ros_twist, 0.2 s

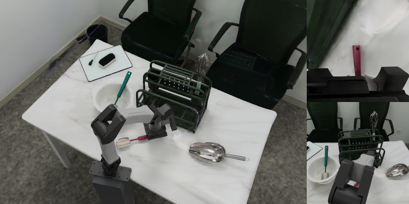R 216 -136 34, 19 0 -98, -88 -44 -17, 50. Camera -473 -314 1302, 58 12 -81, 21 -98 0

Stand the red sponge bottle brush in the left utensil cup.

twist: {linear: {x: 0.008, y: -0.001, z: -0.032}, angular: {x: -0.02, y: 0.00, z: 0.00}}
gripper: {position: 0.050}
